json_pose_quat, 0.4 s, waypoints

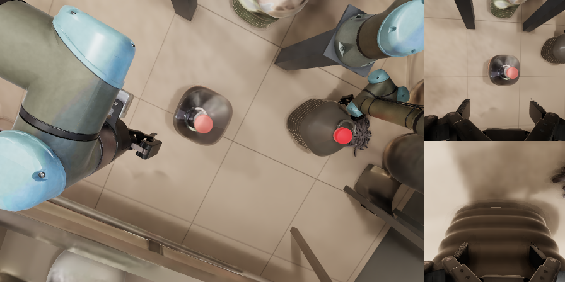R -132 -684 126, -50 27 -82, -46 -89 0, 88. L -461 170 988, 0 -12 -99, 0 -99 12, 87. Camera -314 85 1531, -18 -14 -97, 43 -90 5
{"right": {"position": [-0.132, -0.684, 0.126], "rotation": [0.073, -0.928, 0.225, 0.289], "gripper": 0.088}, "left": {"position": [-0.461, 0.170, 0.988], "rotation": [0.059, 0.998, 0.000, -0.001], "gripper": 0.087}}

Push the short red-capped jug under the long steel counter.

{"right": {"position": [-0.145, -0.682, 0.133], "rotation": [0.072, -0.926, 0.226, 0.295]}, "left": {"position": [-0.460, 0.170, 0.988], "rotation": [0.058, 0.998, 0.000, -0.001]}}
